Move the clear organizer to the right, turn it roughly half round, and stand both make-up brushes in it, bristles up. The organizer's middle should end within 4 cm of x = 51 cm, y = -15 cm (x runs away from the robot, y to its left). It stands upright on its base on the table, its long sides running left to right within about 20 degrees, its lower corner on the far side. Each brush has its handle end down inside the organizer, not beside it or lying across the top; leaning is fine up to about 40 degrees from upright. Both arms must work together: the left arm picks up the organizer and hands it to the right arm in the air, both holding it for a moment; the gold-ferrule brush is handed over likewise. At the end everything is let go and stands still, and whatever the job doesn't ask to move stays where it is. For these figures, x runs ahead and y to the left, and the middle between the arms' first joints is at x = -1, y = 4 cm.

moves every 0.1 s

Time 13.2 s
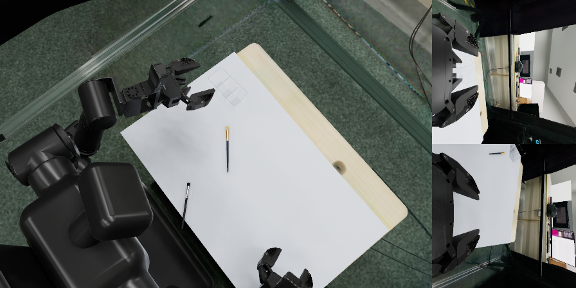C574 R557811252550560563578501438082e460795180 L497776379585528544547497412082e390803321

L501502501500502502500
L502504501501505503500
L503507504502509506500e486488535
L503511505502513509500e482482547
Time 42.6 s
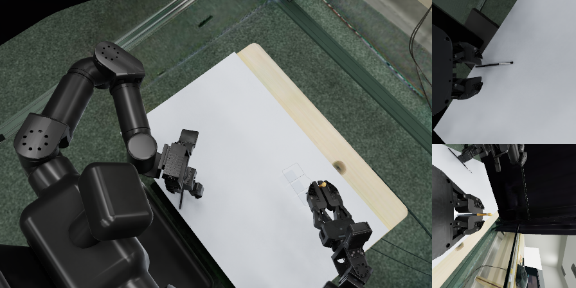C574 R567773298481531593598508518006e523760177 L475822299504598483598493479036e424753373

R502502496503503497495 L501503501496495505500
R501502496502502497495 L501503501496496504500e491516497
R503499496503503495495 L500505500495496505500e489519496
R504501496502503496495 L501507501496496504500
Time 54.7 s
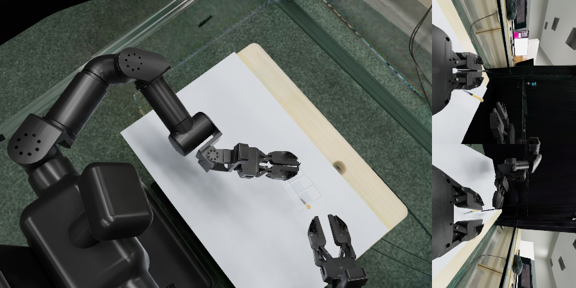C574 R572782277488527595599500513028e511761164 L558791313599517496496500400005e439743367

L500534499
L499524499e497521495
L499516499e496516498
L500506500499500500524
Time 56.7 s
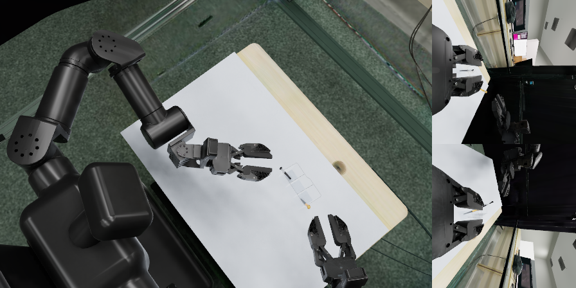C574 R572782277488527595599500513028e511761164 L538781313598517495495500400028e423739376

hold
hold
hold
hold
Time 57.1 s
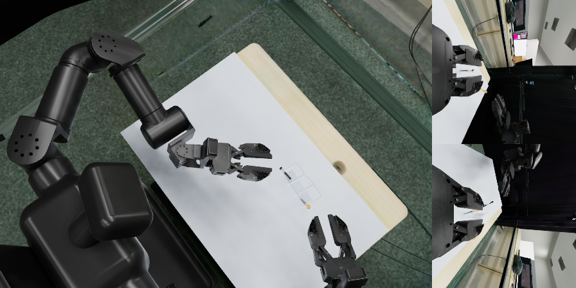C574 R572782277488527595599500513028e511761164 L538781313598517495495500400028e423739376

hold
hold
hold
hold
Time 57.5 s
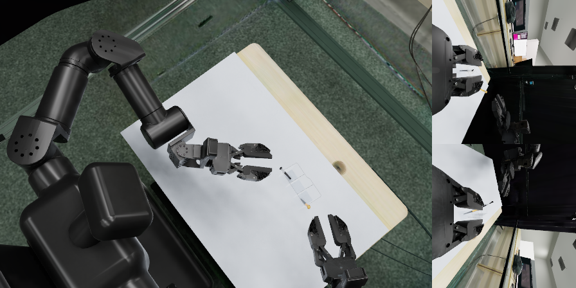C574 R572782277488527595599500513028e511761164 L538781313598517495495500400028e423739376

done
